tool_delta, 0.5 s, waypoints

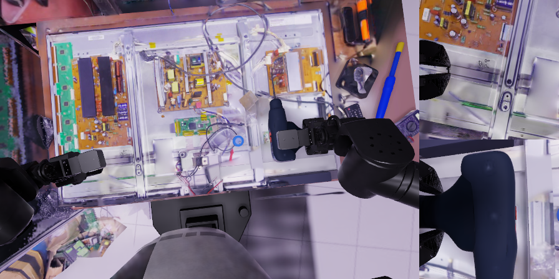R 331 688 26, 15 99 1, -11 1 99, 54. L -346 703 -59, 12 99 3, 28 0 -96, 8. Camera 760, 2 100 3, 100 -2 0

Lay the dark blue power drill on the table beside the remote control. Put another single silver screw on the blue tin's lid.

R369449505499500500460 L511501494499499503492
